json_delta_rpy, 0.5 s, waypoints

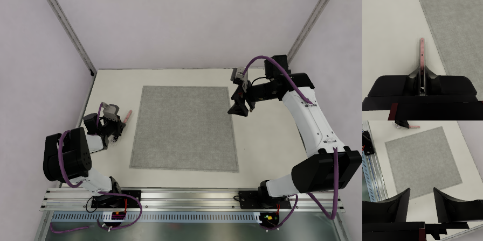R 312 -166 247, 24 77 -59, 95 -30 -1, 65. L 356 337 19, 83 -29 -48, -30 -95 6, 10. Camera -115 15 852, 51 2 -86, 1 -100 -2

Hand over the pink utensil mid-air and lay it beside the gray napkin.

{"right": {"position": {"x": -0.9, "y": -1.0, "z": -1.4}, "rotation": {"roll": 0.0, "pitch": 0.2, "yaw": -0.2}, "grip": 0.80}, "left": {"position": {"x": 7.5, "y": 10.5, "z": -13.3}, "rotation": {"roll": 2.4, "pitch": -3.1, "yaw": 3.1}, "grip": 0.00}}
